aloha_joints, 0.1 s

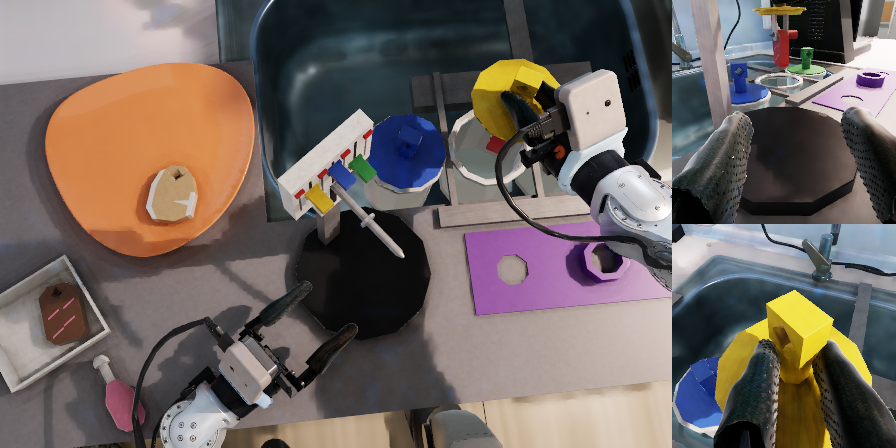R joints -61 -85 63 -7 98 8 -14, 399 -216 159, 91 18 -38, 19 -98 -1, 20. L joints -8 32 -21 1 -33 -14 -43, 265 30 75, 44 -90 6, -90 -44 0, 53. Camera 163 45 803, 25 -7 -97, -28 -96 0
[-0.132, 0.562, -0.373, 0.022, -0.581, -0.253, -0.757, 0.67, -1.060, -1.492, 1.105, -0.117, 1.712, 0.146, -0.237, 0.25]

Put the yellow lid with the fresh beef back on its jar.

[-0.134, 0.557, -0.379, 0.018, -0.581, -0.256, -0.760, 0.69, -0.981, -1.439, 1.139, -0.091, 1.640, 0.034, -0.240, 0.09]
